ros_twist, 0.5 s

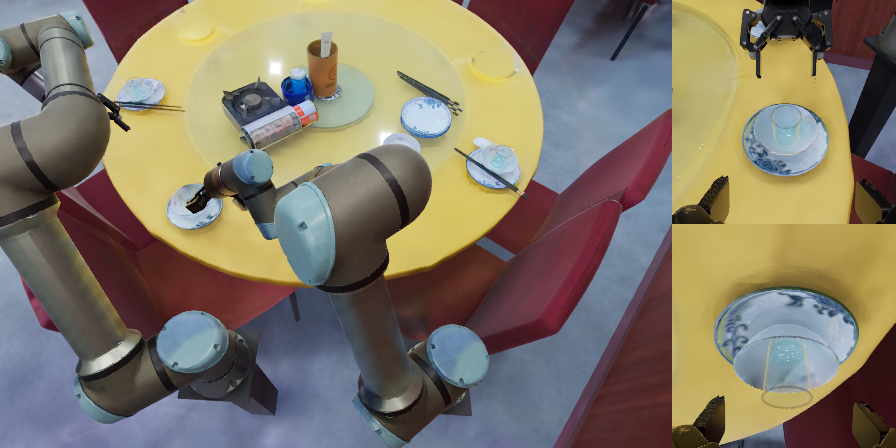R 413 362 122, 26 65 -71, -92 38 1, 87. L 499 575 208, -27 -66 -70, -93 38 0, 87. Camera -181 -21 979, 52 2 -86, 5 -100 1

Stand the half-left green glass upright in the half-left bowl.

right_twist: {linear: {x: -0.002, y: -0.006, z: 0.006}, angular: {x: 0.00, y: 0.00, z: 0.00}}
right_gripper: {position: 0.087}
left_twist: {linear: {x: 0.000, y: 0.000, z: 0.000}, angular: {x: 0.00, y: 0.00, z: 0.00}}
left_gripper: {position: 0.088}
